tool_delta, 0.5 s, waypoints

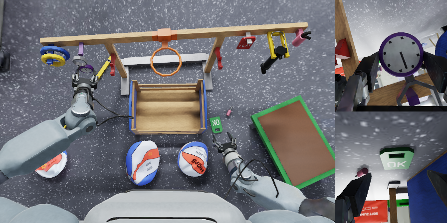R 266 1164 161, -14 64 75, -98 0 -18, 74. L -346 875 395, -19 50 84, -95 -30 -3, 54. Camera 1213, -1 97 24, 100 1 0

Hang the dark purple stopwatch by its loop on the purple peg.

R500500500500501500501 L499498509499498503486
